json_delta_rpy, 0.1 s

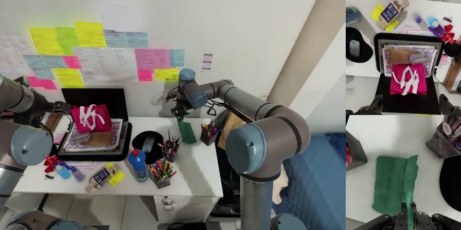R 590 -45 137, -2 5 -100, -28 96 5, 9. L 377 453 434, 50 1 -87, -4 100 -1, 88. Camera -97 45 947, 66 -4 -75, -4 -100 2

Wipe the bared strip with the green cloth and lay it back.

{"right": {"position": {"x": 1.1, "y": -0.2, "z": -0.2}, "rotation": {"roll": 0.0, "pitch": -0.3, "yaw": 4.3}, "grip": 0.00}}
